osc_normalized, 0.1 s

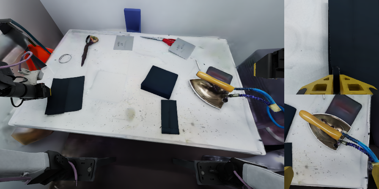R 273 -355 299, 44 -1 -90, -2 -100 1, 94. L 319 500 52, 39 7 -92, 18 -98 0, 7. Camera 63 12 552, 46 2 -89, 2 -100 -1

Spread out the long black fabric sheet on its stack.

[0.000, 0.000, 0.000, 0.000, 0.000, 0.000, -1.00, -0.003, 0.004, -0.003, 0.000, 0.000, 0.000, 1.00]
